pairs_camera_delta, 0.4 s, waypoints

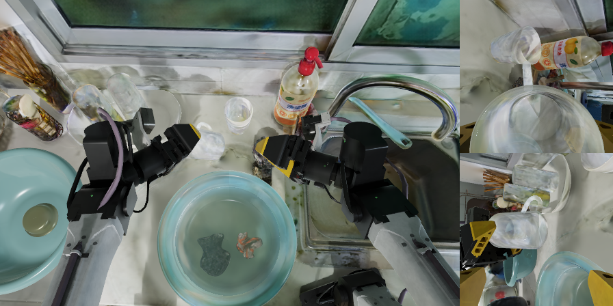R 79 1 604, -85 -25 47, 40 28 87, 80. L -90 -23 620, 63 -41 66, 52 -42 -75, 69. Camera 768, 0 -36 -93

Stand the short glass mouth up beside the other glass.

R: position x=+58 y=+9 z=-8 rotation rx=+9.1 ry=+24.8 rz=-10.5 grip=-1 | L: position x=+14 y=-26 z=+25 rotation rx=+1.9 ry=-23.3 rz=+18.3 grip=-6
